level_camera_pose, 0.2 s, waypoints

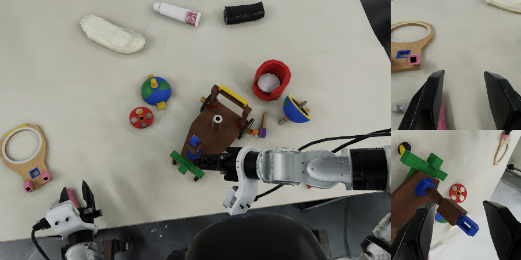R 22 552 155, -72 66 22, -69 -71 -15, 46. L -267 632 115, -35 21 91, 93 -4 36, 39. Camera 686, 0 93 37, 100 0 0
R505638289428566522431429485046 L433658279465521591593496536039

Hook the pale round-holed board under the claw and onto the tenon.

R505638287422559523439421497045 L420660276459522588590498543041
